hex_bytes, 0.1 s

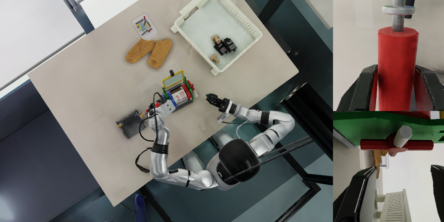R 195 1385 238, -92 2 39, -1 -100 3, 39. L -60 1303 181, -11 89 45, 51 43 -75, 26. Camera 1474, 0 99 13, 100 0 0

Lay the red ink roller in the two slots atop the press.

80080080080080080081D91F7FE81181084680ECED
